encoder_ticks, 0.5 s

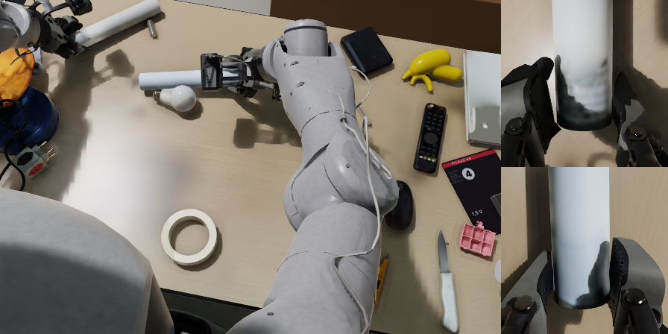R joints -25 -75 29 -31 -120 -47 -26, 585 -95 35, 24 58 -78, 89 19 42, 38. L joints 36 -68 -47 -41 73 -31 -27, 623 260 26, 53 -25 -81, -69 -68 -24, 38. Camera 36 -204 846, 40 4 -92, 16 -99 3
1760,1190,2373,1694,683,1512,1751,38,2460,1276,1508,1587,2877,1690,1746,38

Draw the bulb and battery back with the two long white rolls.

1818,1163,2237,1773,642,1546,1570,0,2469,1313,1545,1545,2891,1581,1807,0
